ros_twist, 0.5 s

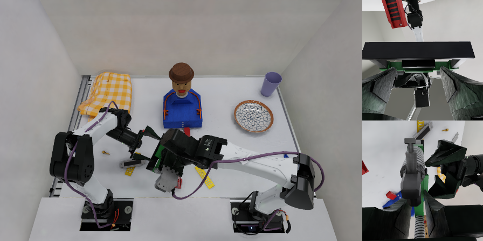R 162 59 212, 12 60 -79, 22 76 61, 20. L 191 101 188, -31 -87 -39, 91 -39 15, 84. Camera -139 -17 935, 53 2 -85, 1 -100 -2

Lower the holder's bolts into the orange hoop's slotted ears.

right_twist: {linear: {x: -0.001, y: -0.002, z: -0.002}, angular: {x: -0.01, y: 0.00, z: 0.00}}
right_gripper: {position: 0.000}
left_twist: {linear: {x: -0.007, y: -0.017, z: -0.007}, angular: {x: 0.00, y: 0.00, z: 0.00}}
left_gripper: {position: 0.084}
